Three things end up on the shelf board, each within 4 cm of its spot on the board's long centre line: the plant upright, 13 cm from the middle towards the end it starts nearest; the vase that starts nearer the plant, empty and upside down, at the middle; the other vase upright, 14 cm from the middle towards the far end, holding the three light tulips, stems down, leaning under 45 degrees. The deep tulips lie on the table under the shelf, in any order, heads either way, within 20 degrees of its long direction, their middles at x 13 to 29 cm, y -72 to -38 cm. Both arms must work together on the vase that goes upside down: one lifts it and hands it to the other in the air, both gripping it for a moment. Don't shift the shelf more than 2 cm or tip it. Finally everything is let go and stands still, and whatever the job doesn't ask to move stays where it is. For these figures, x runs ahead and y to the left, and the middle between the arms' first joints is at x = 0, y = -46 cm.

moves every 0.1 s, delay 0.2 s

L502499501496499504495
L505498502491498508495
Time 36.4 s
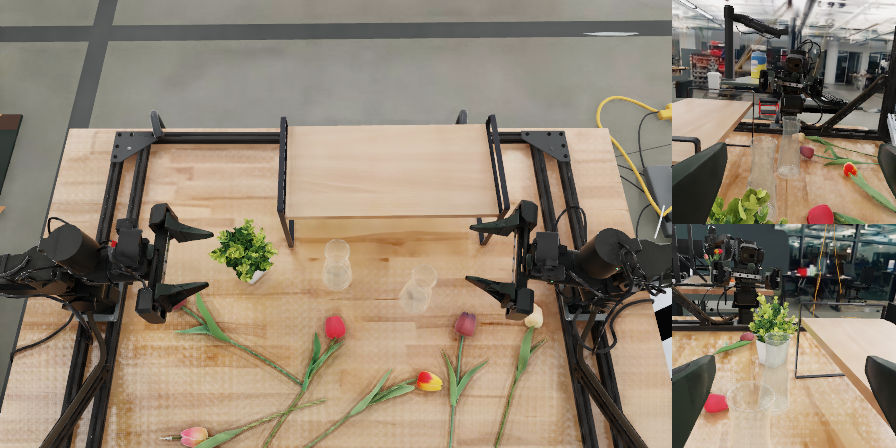C566 R554706330402498517517495598082 L451704326599490504503494400081

L511495503485494515500
L516495504480492521500
L530496502478484526500
L542499498477479530500
L551507492483471529500
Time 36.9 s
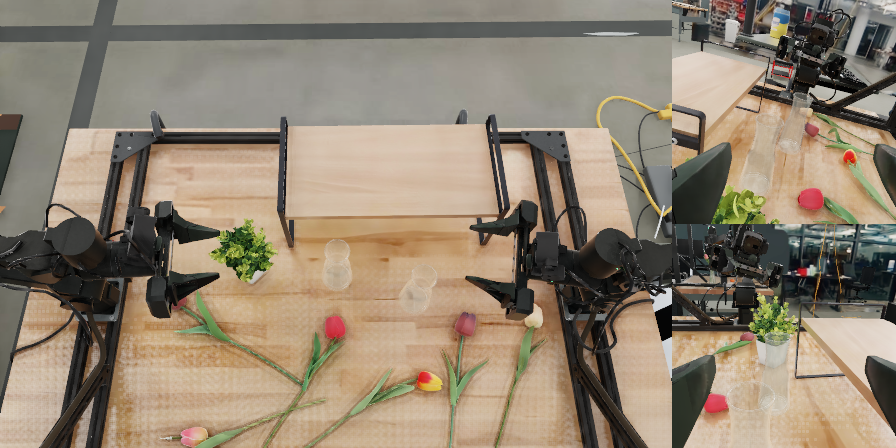C566 R554706330402498517517495598082 L454702328599510512514477404077

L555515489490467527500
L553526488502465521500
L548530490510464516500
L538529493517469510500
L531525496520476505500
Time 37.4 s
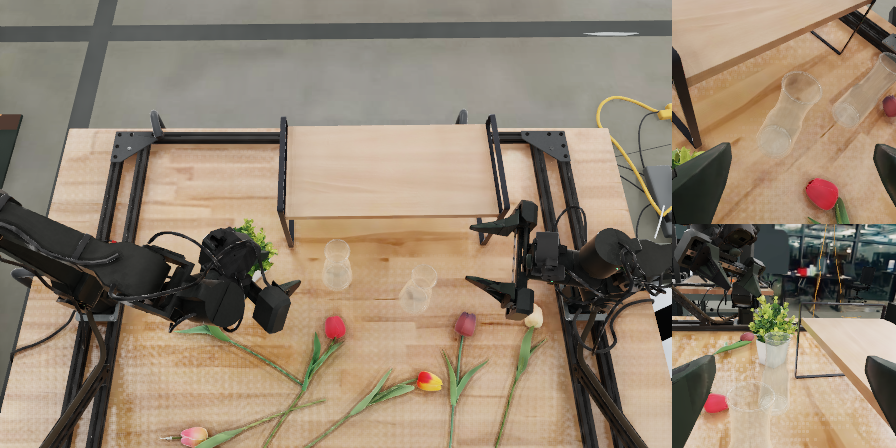C566 R554706330402498517517495598082 L481711323563558552573478436077

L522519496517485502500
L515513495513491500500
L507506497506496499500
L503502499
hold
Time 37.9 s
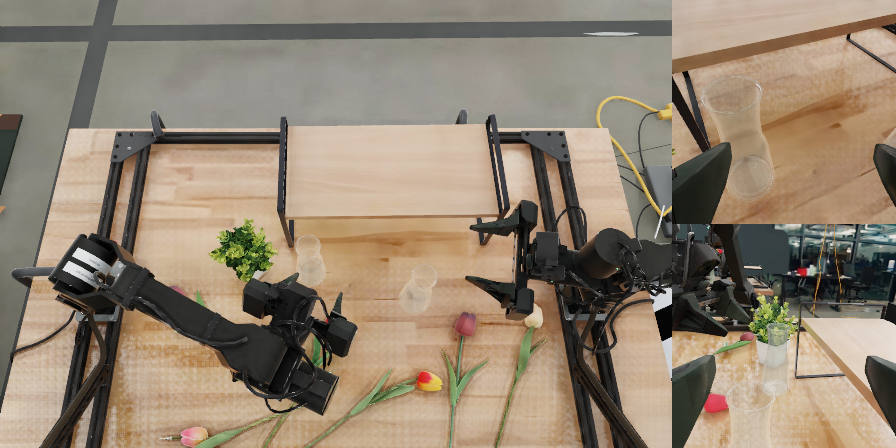C566 R554706330402498517517495598082 L492721321538545581591498459077

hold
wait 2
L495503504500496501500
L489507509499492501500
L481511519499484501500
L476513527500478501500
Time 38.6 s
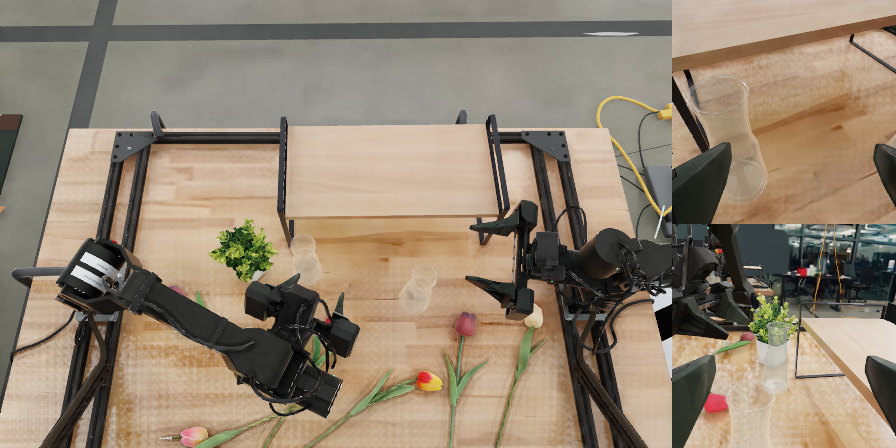C566 R554706330402498517517495598082 L492722322534543584593499462077

L485515534500484500500
L496516538500492500500
L503514531
L502509523501499500500
L501504510
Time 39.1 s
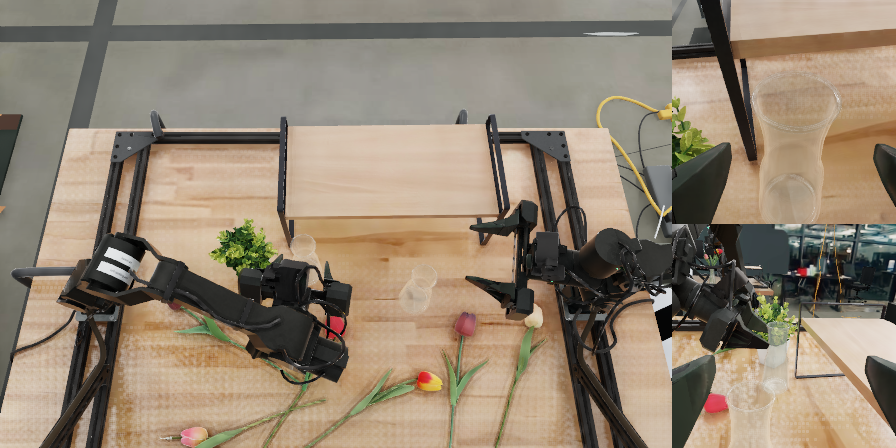C566 R554706330402498517517495598082 L485730337513544589599500485077

L500501503
L500499500
hold
hold
hold
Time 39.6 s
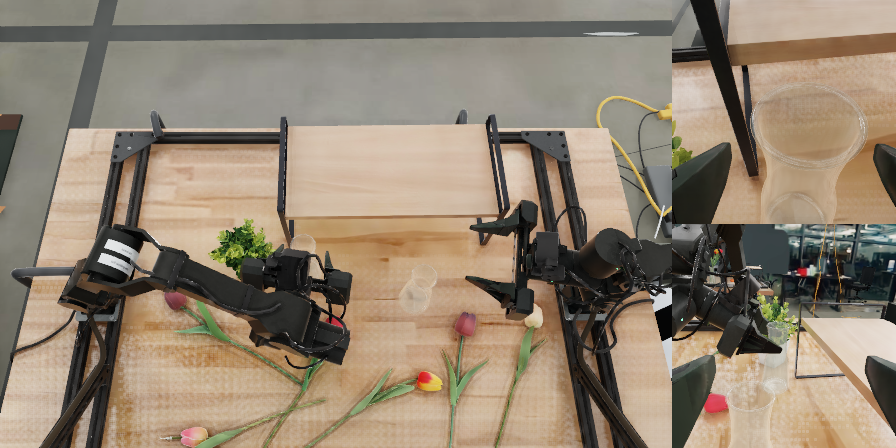C566 R554706330402498517517495598082 L485731341513543589599499486077

hold
L500499499500500500460
L500500499500500500460
L501500500500500500460
L501500500500500500460
L500500500500500500462
L500500500500500500462
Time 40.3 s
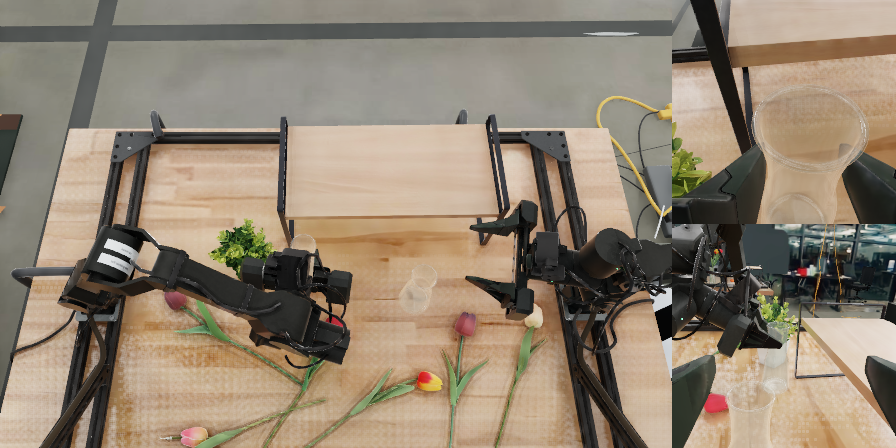C566 R554706330402498517517495598082 L485731341513543589599499486039

L500501500500500500462
R497495498494498501500 L500493500
R493490496489496502500 L500486500
R489484493482493503500 L503476497500504503490
R486481491478491503500 L505470496500507506490
R480477491470489502500 L512479490501517513490
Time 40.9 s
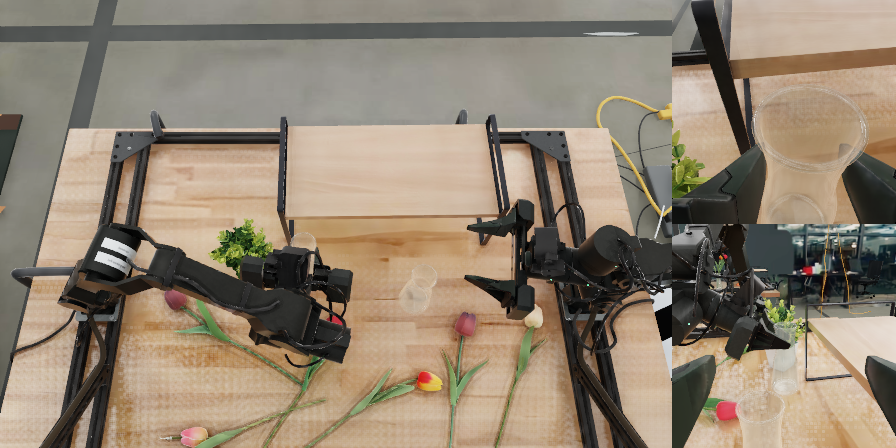C566 R552704329401499514514505599082 L486728341513544589599499485039

R474474491465487502500 L519492484501525519490
R470475493462485500500 L524499479505531522490
R468477495461484499500 L524498478507533520490
R467482502460485496500 L522495478512533519490
R467486506461485494500 L522491478514533517490
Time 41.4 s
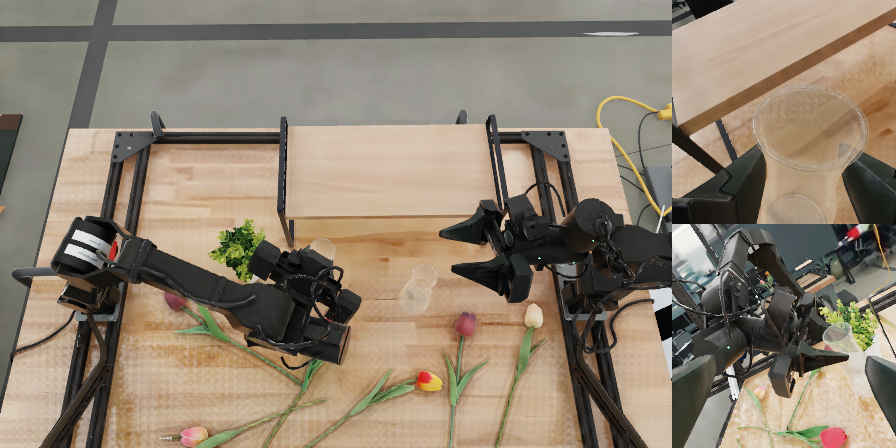C566 R542694325400498496496552585082 L492721335530548583586523455039

R470491513462485492500 L520487478519532515490
R471495515464485491500 L519484478521532513490
R478500517470488491500 L515480479524529510490
R483502516475489492500 L512476480527528509490
R489504514482492493500 L508472481530525507490
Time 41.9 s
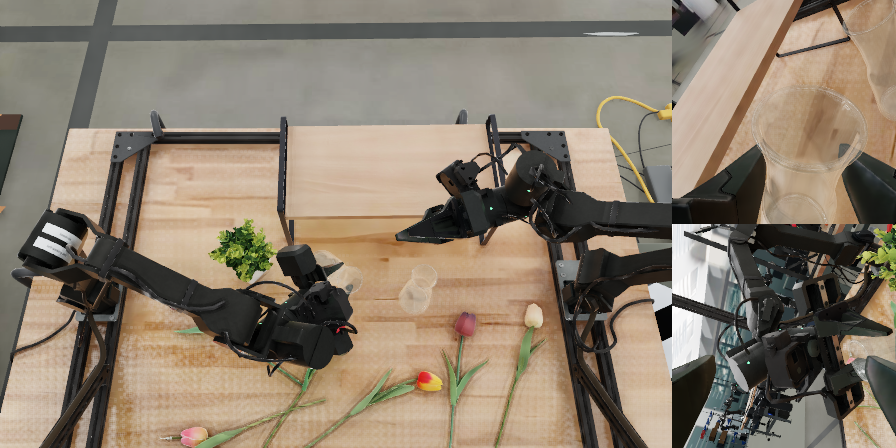C566 R526689329404500471491595531082 L504717325560542568539559429039

R491505512485493494500 L505469482532523505490
R495503507492496496500 L500466484533519502490
R498501503 L496466485534516501490
L494469489530511500490
L493474492525508499490
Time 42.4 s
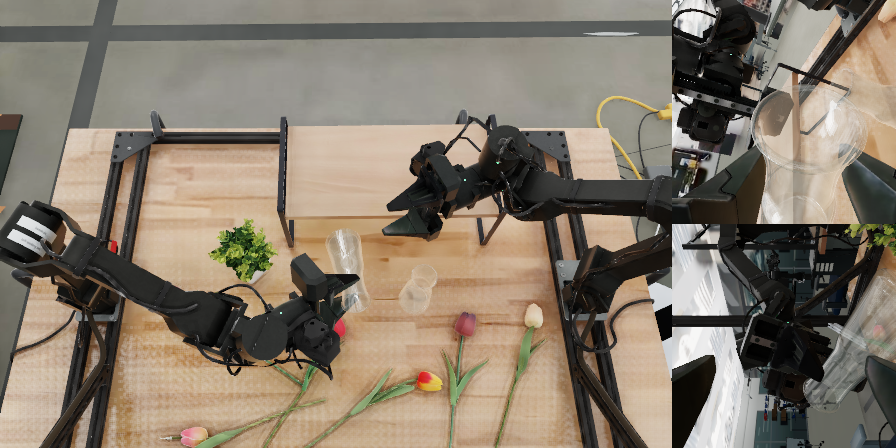C566 R520691335409500459501600499082 L508701315584517551503594465039

L494480495518505499490
L494484496515503499490
L497491498507502499490
L499498499
hold
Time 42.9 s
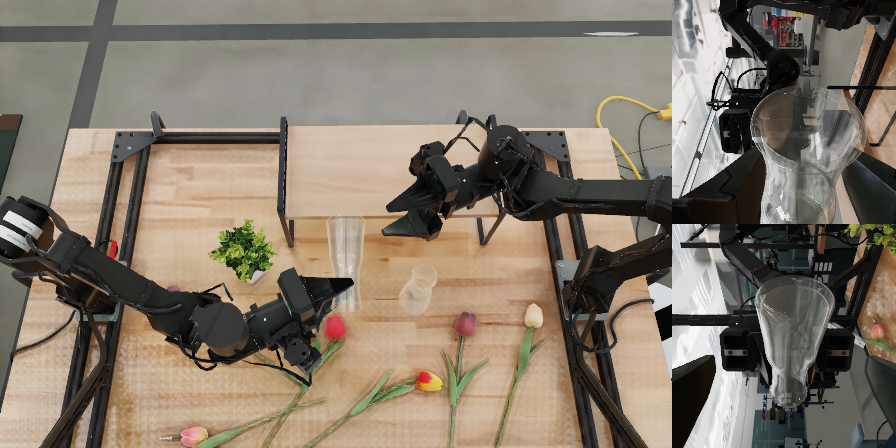C566 R520691335409501459501600499082 L505690311590500544500600500039

hold
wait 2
R495500497
R490500495500501501500
R480500490
R474500488
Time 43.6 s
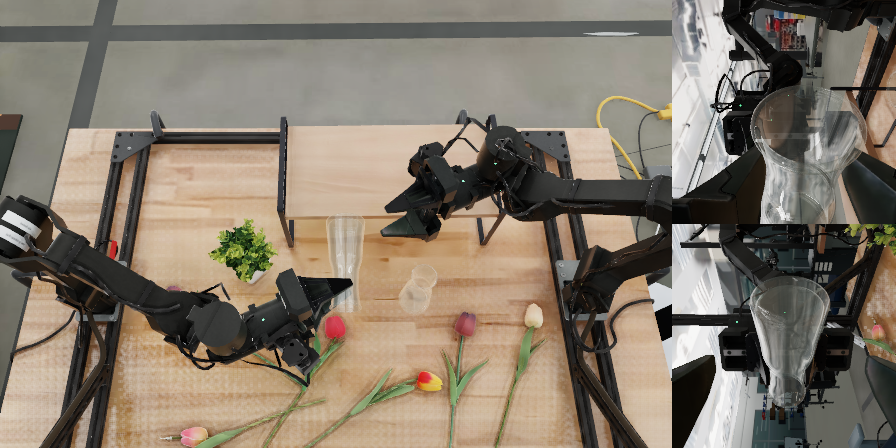C566 R519691334409500459501600500082 L505690311590499543501600500039

R471499487
R471499487
R477500490
R484500493
R492500497
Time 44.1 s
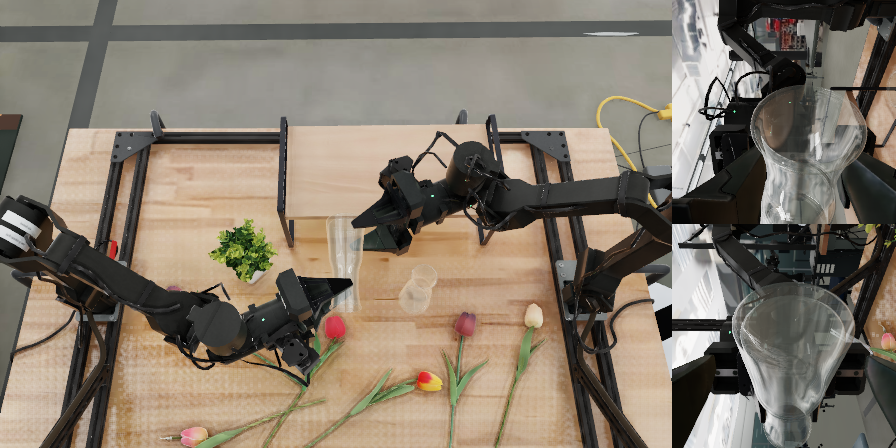C566 R506691328409500459500600500082 L505690311590499543501600500039

R497500499
hold
hold
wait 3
R500500500500500500460
R500500500500500501460
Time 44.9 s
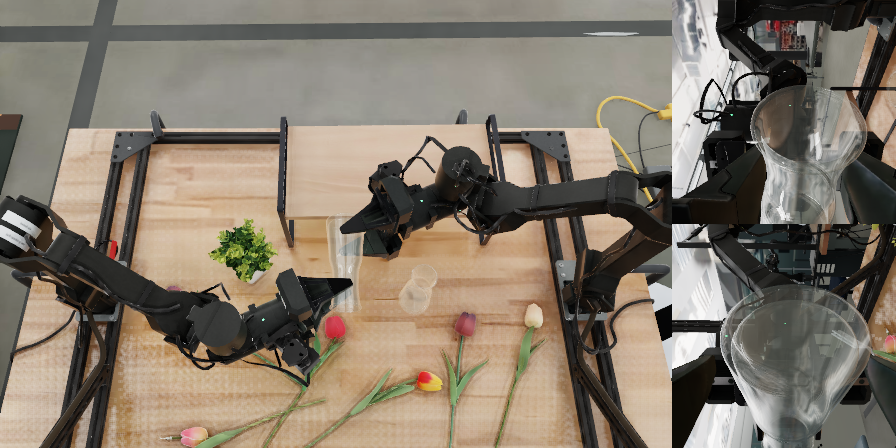C566 R503691326409500459500600500082 L505690311590499543501600500039

R500500500500500500460
R500501500500500500460
R500499500500500500460
R500501500500500500460
hold
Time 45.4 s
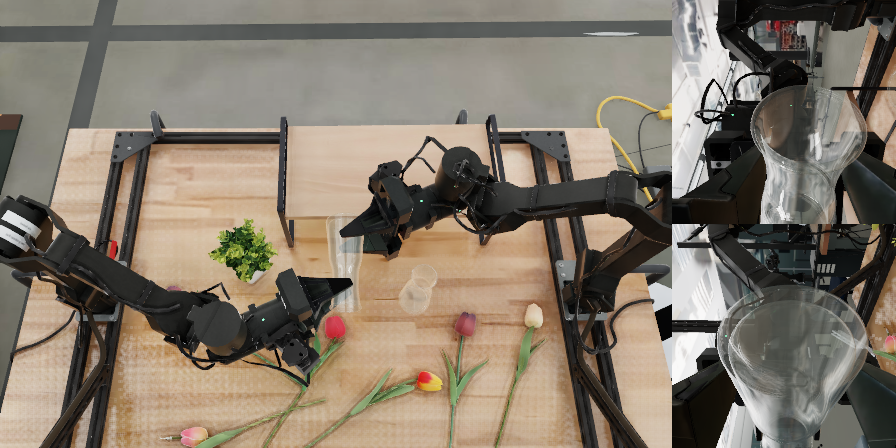C566 R503691326409500459500600500055 L505689311590499543501600500039

hold
hold
hold
L500500500500500500540
L499499500500500500540
L499500500500500500538
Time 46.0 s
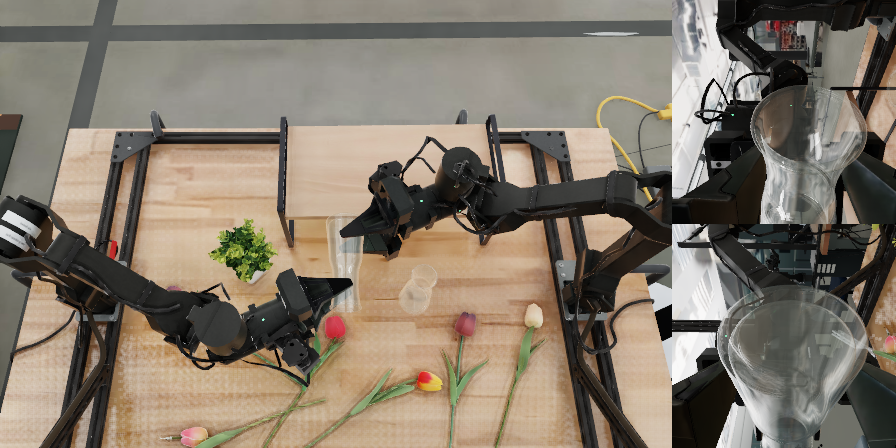C566 R503691326409500459500600500055 L505690311590499543501600500040

L499501499500500500518
L494501496
L488502493
L477502488
L468503485500500501500
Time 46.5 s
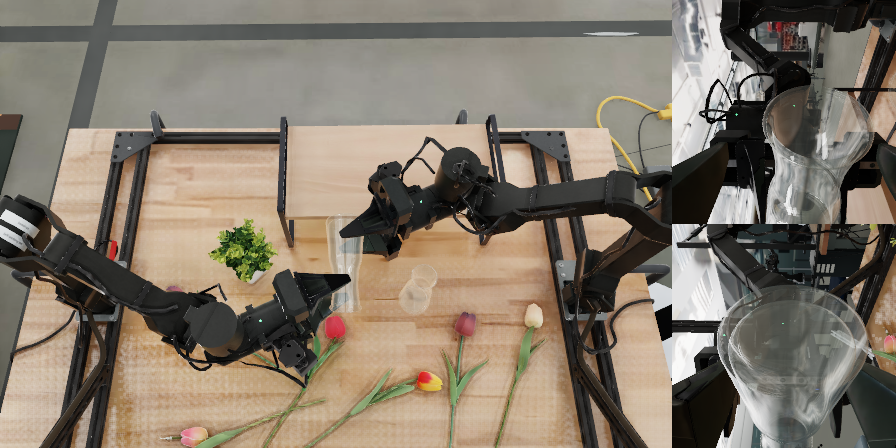C566 R503691326409500459500600500055 L504689310590499543501600500080

R499498505503503500490 L460514484490500503500
R497498509506505501490 L456525486480500504500
R496497517511508501490 L456533493472497503500
R496497523515511501490 L457535500470495502500
R498495531521514501490 L458532508470492501500
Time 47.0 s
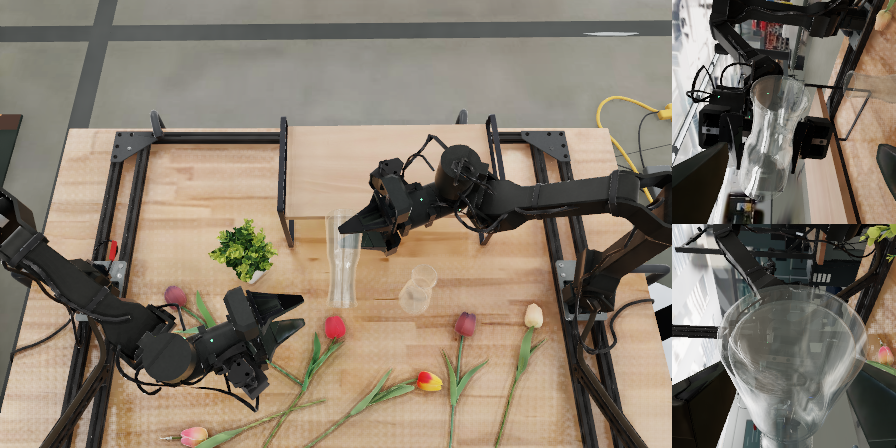C566 R502691329407502463500600506055 L486695303590509542499598482080

R499495536525516500490 L458530512471490500500
R502495538527516497490 L461527518473487498500
R504496539528516495490 L462527520474486496500
R509496538529514493490 L466528522475483493500
R512496538529514492490 L469528522476482491500
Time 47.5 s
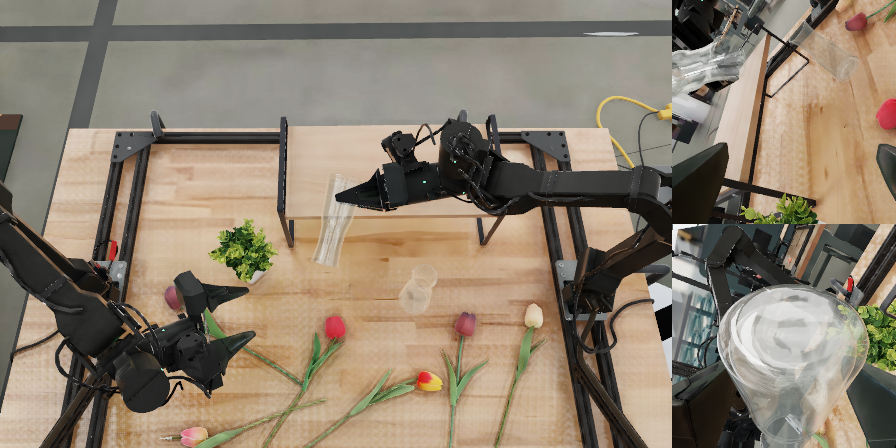C566 R502689346401513490507590544055 L465710308583529547509577437080

R516496536529512489490 L475530523476480488500
R518497535528512487490 L478533522476479486500
R522498533528511485490 L482537522476477484500
R524498531527509484490 L485539522477476483500
R527500529526508483490 L487534519482480484500
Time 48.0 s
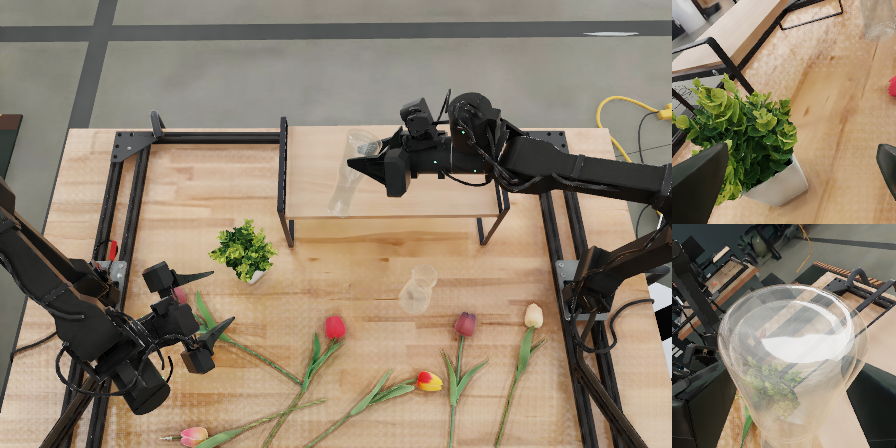C566 R508688363405526517530558575055 L452723318573536558542544421080

R528501527525507482490 L487528518485483485500
R525504521520505484490 L489518514490488489500
R521508517516504485490 L492512510493491492500
R512513509508502492490 L496507505497495496500
R504517503502501497490 L498503502
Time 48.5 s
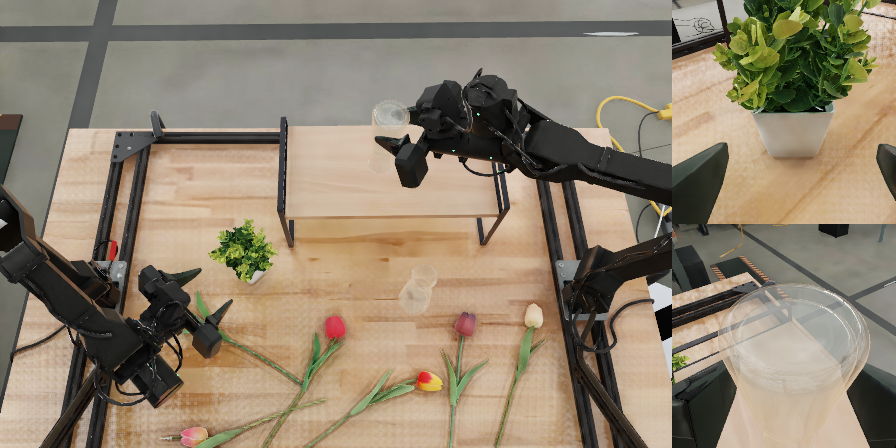C566 R522688378419539544550507586055 L445739327561537570575502434080

R501512500
R500504499
hold
hold
hold
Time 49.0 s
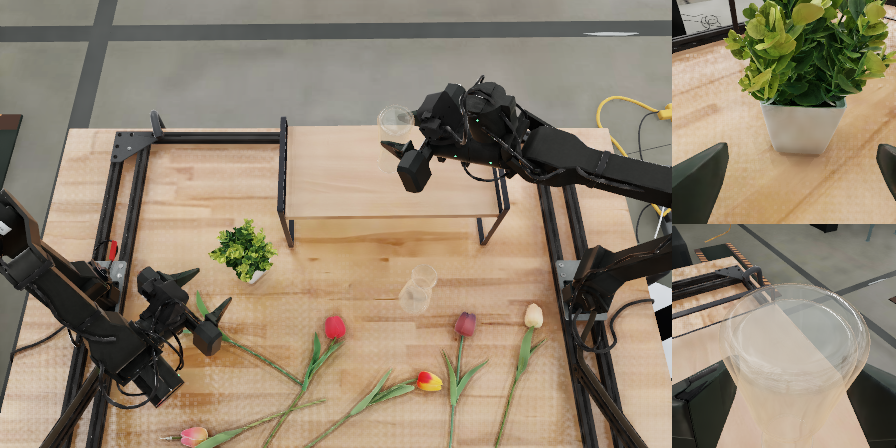C566 R524693379422542547551500586055 L444740327560537571577499436080

R500502500
R500504500
R500505500
R500505500
R500503500
R500504500
R500504500
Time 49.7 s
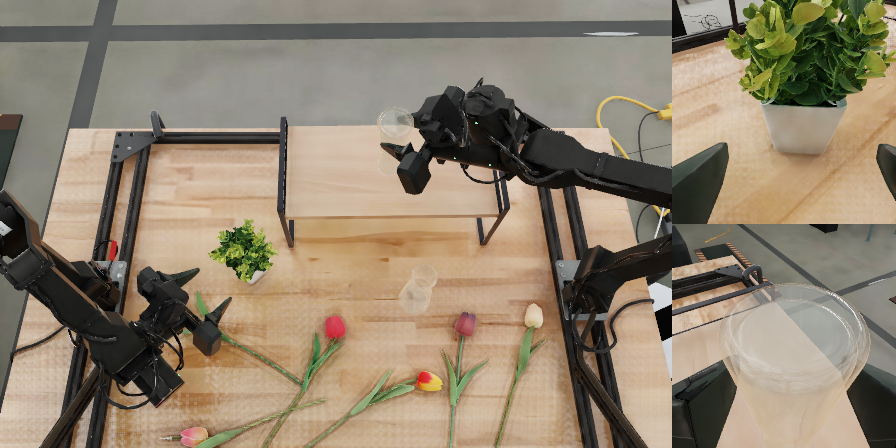C566 R524694379422541547551500586055 L444740327560537571577499436080

R500506500
R500506500
R500504500
R500500500
R500500500500500500490
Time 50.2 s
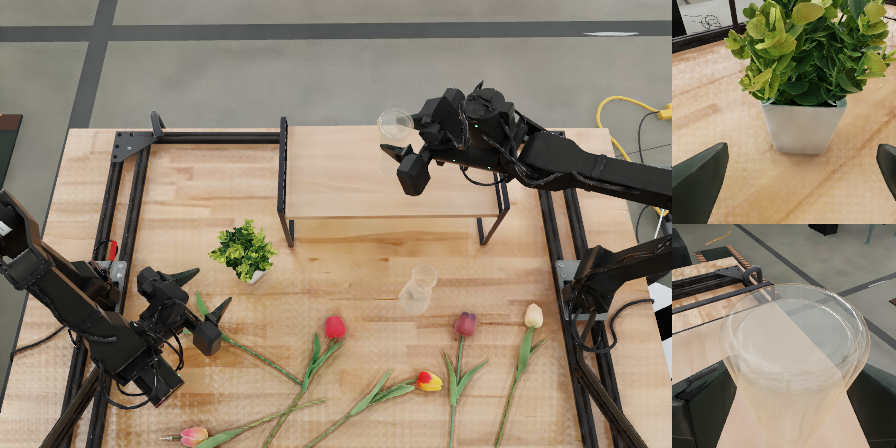C566 R524695379421540547551500586055 L444740327560537571577499436080

hold
hold
hold
hold
R500501500500500500527 L502505502499500501500
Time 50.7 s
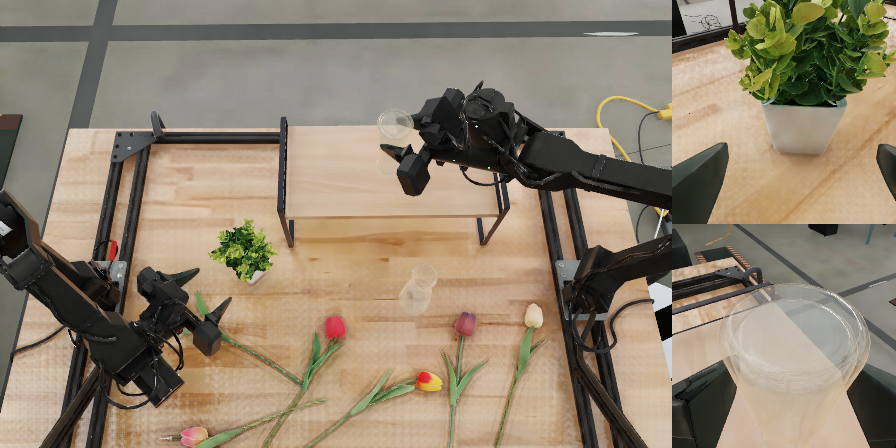C566 R524695379421540547551500586055 L444740327560537571577499436080

R501501500500500500527 L504510503498500503500
R501501500500500500523 L508517505497500504500
R500500499500500500505 L510521507496501504500
R506498496 L515521510496503503500
R512496492 L519520511496504503500
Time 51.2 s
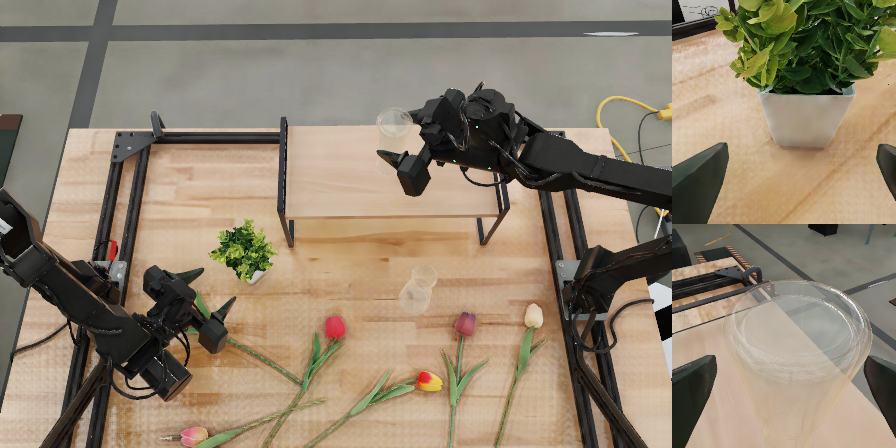C566 R524696379421540547551500586081 L445743329558540571577501436080

R521497483495501500500 L521510514498506500500
R527500475491501500500 L520502517500507498500
R525508461478504501500 L516493517504507496500
R521517452467507501500 L512489516505506495500
R523521447460513499500 L507489512505504496500
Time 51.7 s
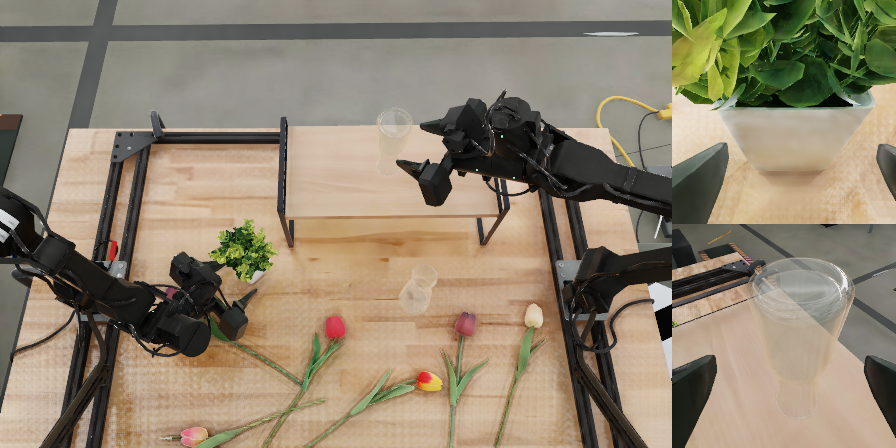C566 R532694373422542546552505585081 L454751335563545564572499430080

R526523446458516497500 L504490510504502497500
R531522447458520494500 L502495505502501498500
R535523448458523492500 L501498502
R538523448461525487500
R540524448464526483500
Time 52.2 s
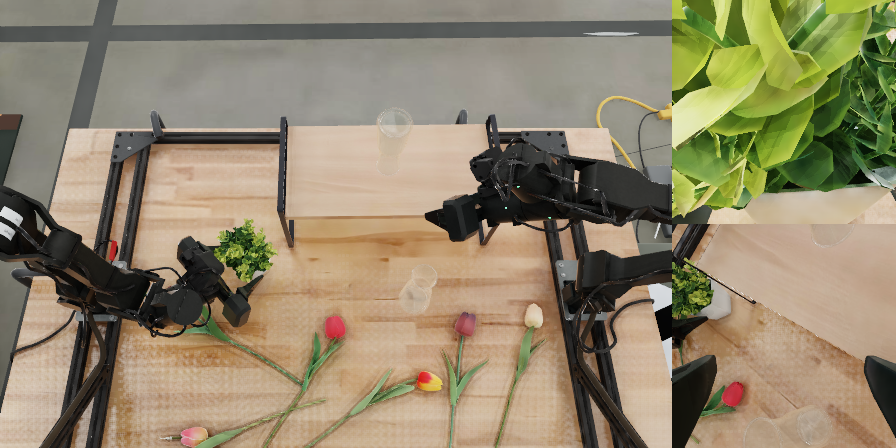C566 R547705344435572524573552545081 L458746341569536563567500426080

R539524448469525477500
R537525447472525472500
R533523445478522467500
R529523444482520465500
R525518452489517468500
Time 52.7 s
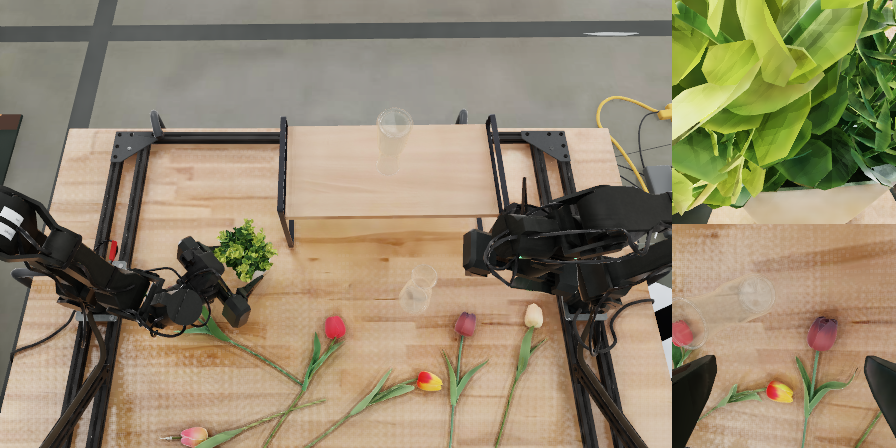C566 R566716317473596500595526481081 L458746341569537563567500426080

R524514460494515471500
R520508472499510478500
R515505481501508484500
R507502490500504492500
R502501497500502497500
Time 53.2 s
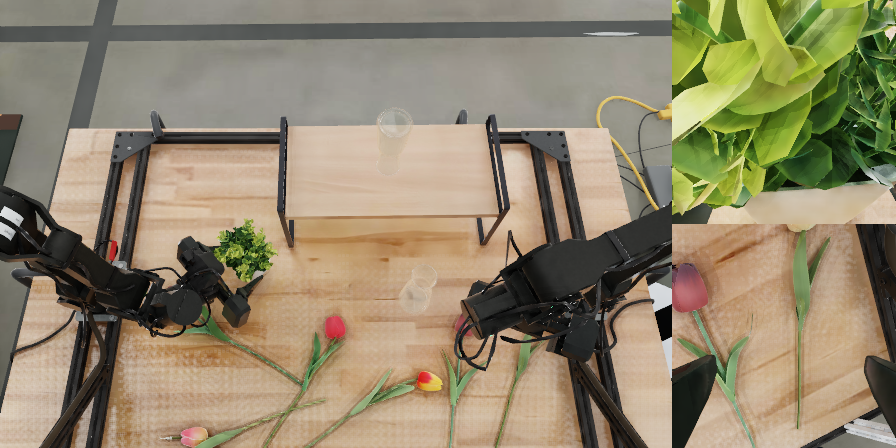C566 R576722297516598488588480457081 L458746341569537563567500426080

hold
hold
hold
R500499500500500500460 L500501500500500500460
R500500500500500500460 L500500500500500500460
R500500500500500500460 L500500500500500500460
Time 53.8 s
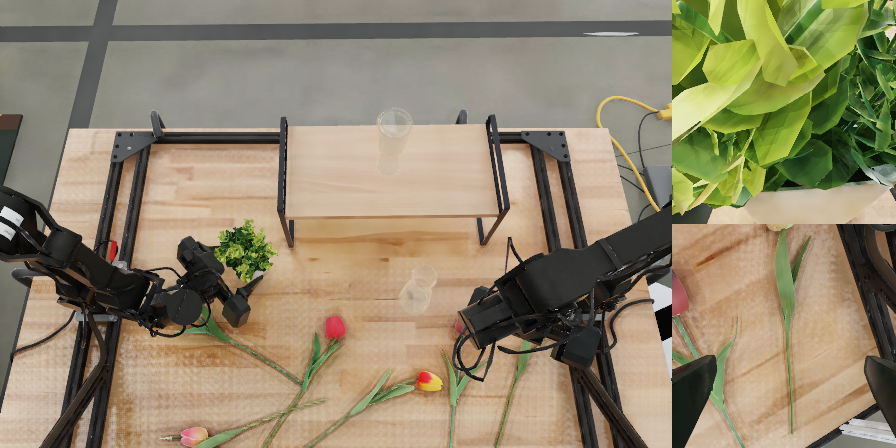C566 R578723295522597488585475454075 L458746341569537563567500426074

R500500500500500500478 L500500500500500500460
R500500500500500500490 L500500500500500500460
L500500500500500500460
hold
hold
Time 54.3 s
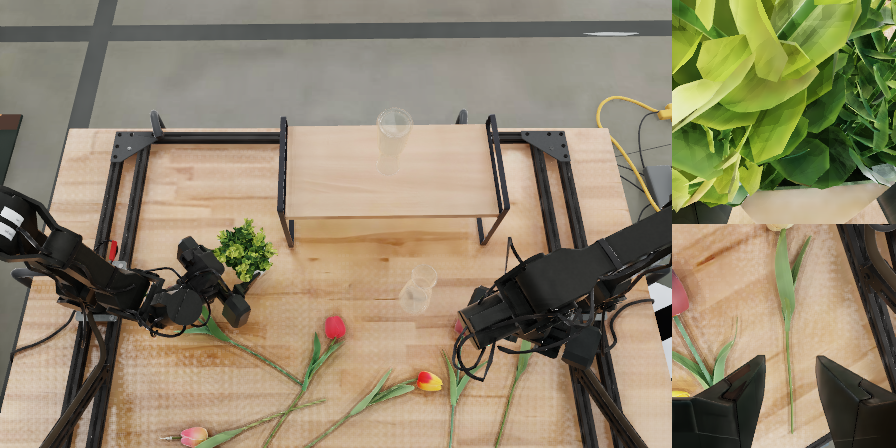C566 R578723295523597488585474454027 L458746341569537563567500426063

hold
R500507497498500501500 L500493500
R499514494496500502500 L500486500
R499525490492499504500 L500473500
R500533486489499505500 L500463500
R504542483486499507500 L500448500
R506547482485499508500 L499437500
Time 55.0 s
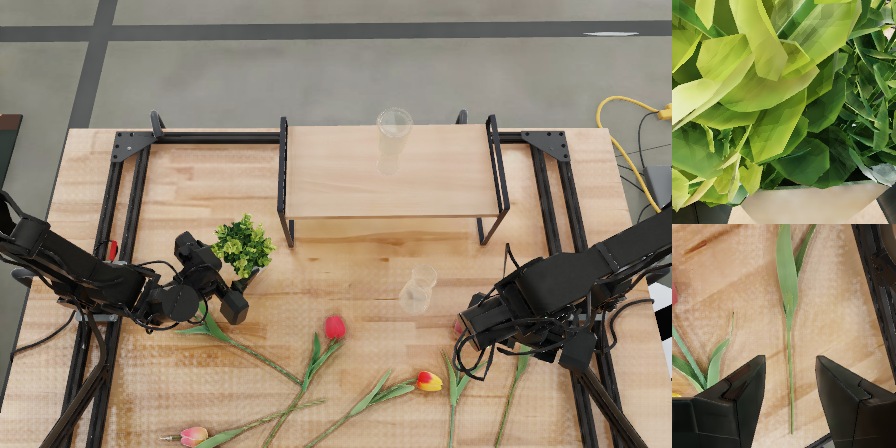C566 R578728294520596483585474455027 L458741341569536562567499426063

R507544484488499505500 L501432503
R506537486492499503500 L504431506500502500490
R504526489496499502500 L515436517501506499490
R504520492 L524442526501509499490
R502510496 L535460537501512500490
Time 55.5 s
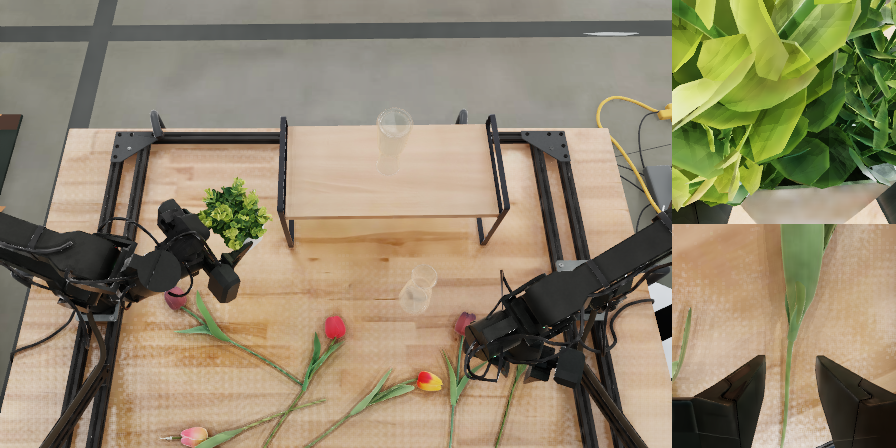C566 R581750285511592463589475463027 L460708343570537561566500425063

R501504499 L542474543501515500490
L545490547501516500490
L545495545502516499490
L540504542502514499490
L537506537501513500490
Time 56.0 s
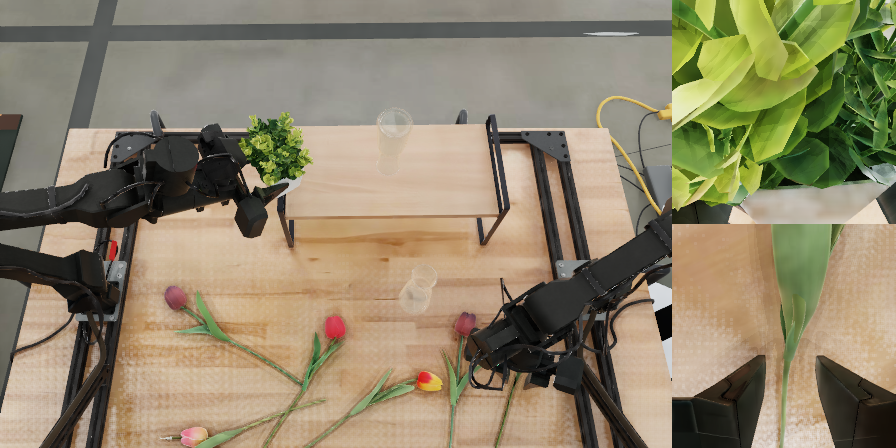C566 R582754284511592463589474463027 L478694364582537544547500412063

L526517525501509500490
L516524515501506500490
L507527506
L502522502
L500511499
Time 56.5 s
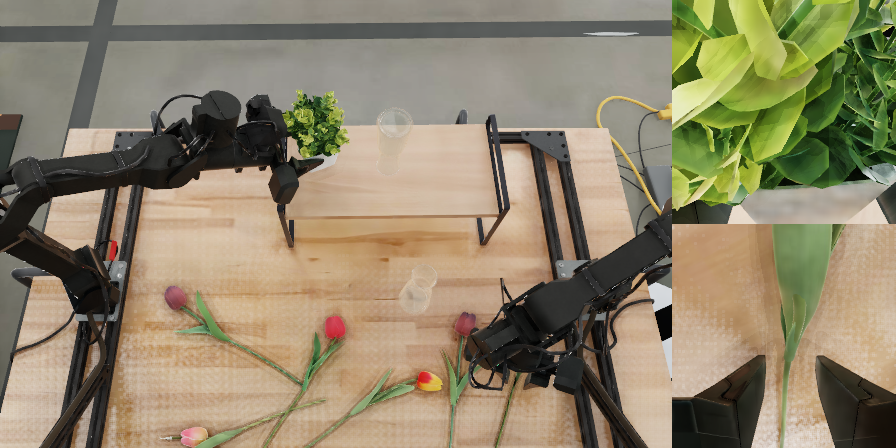C566 R582754284511592463589474463027 L491701377588536531534500406063

L500503500
hold
hold
L500501500
L500503500
L501504500
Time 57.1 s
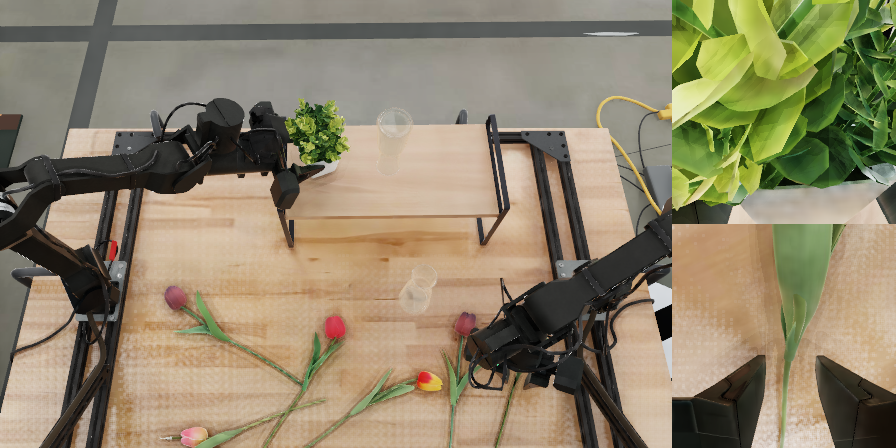C566 R582754284511592463589474463027 L492707378588536530532500405063

L501505500
L500505500
L500505500
L500506500
L500505500
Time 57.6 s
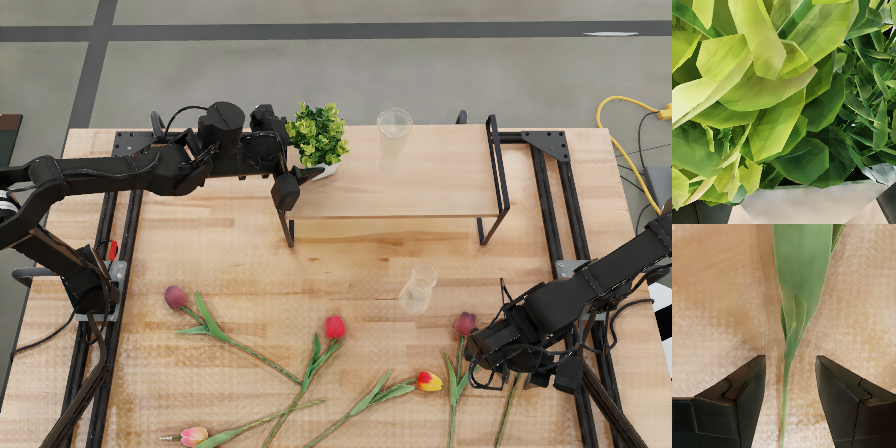C566 R582754284511592463589474463027 L492709378588536530532500405063

L500505500
L500506500
L500507500
L500500500
L500500500500500500490
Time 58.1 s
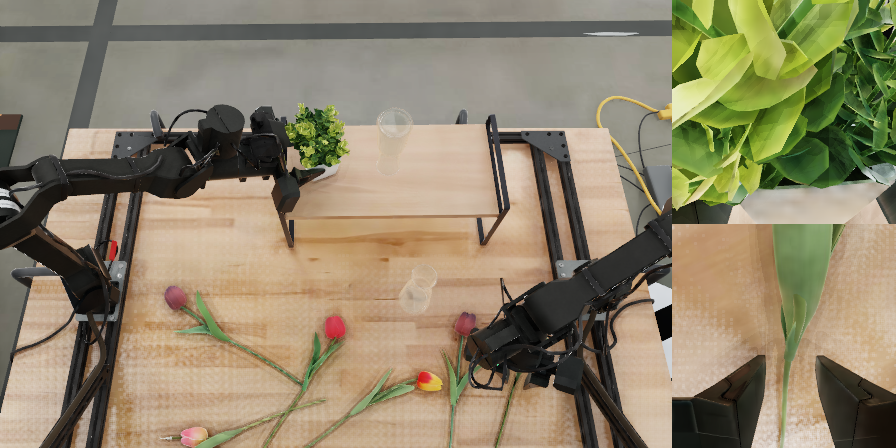C566 R582754284511592463589474463027 L492710378589535530532501405063

hold
L500503500
L500502500
L500502500
R500500500500501500473 L500502500500500501519
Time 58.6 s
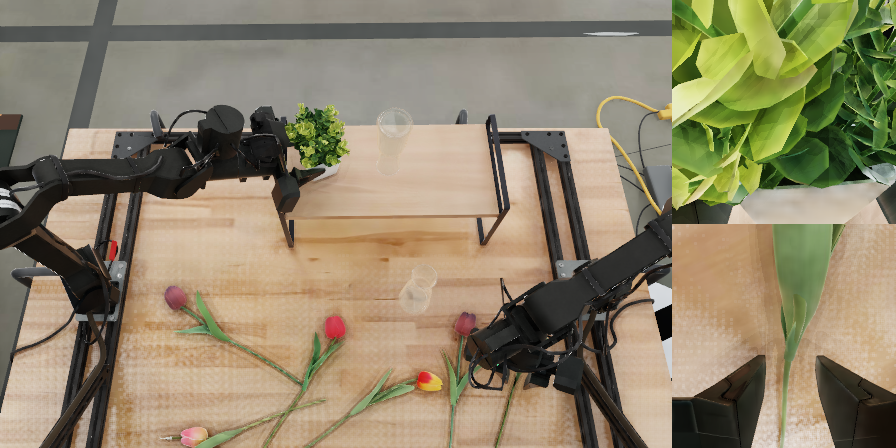C566 R582754284511592463589474463027 L492710378589534531532501405063

R500499500500501500473 L499502500500500501519
R500500500500500500486 L500502500500500500516
hold
hold
hold
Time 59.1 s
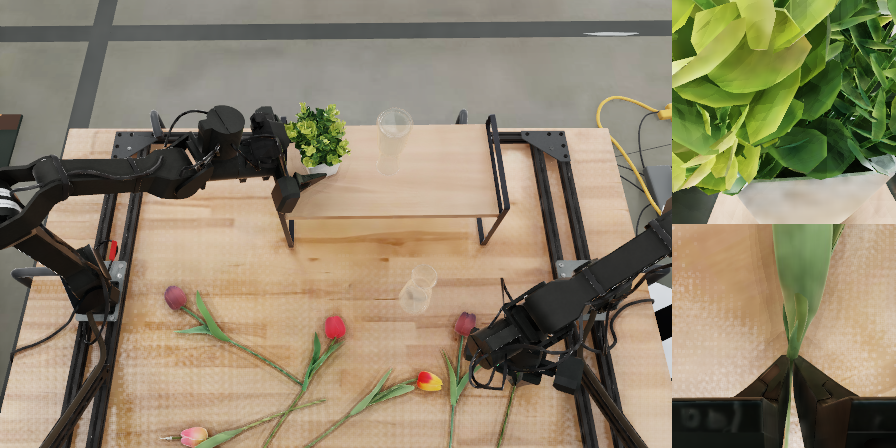C566 R582754284511592463589475463002 L492710378589535531532501405080

hold
R497492498498500504500
R493485496496500508500 L499501500
R489472494494499514500
R486462494493499519500
R479455506504496525500 L493498498
